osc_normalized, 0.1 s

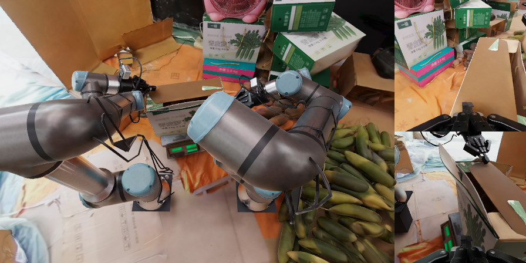R 328 -109 378, 2 81 -59, 100 -3 0, 0. L 431 234 379, 37 -72 -59, -89 -45 -1, 0. Camera -198 5 1128, 47 3 -88, 1 -100 -2

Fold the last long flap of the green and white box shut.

[-0.009, 0.035, -0.002, 0.000, 0.000, 0.000, 1.00, 0.000, 0.000, 0.000, 0.000, 0.000, 0.000, 1.00]
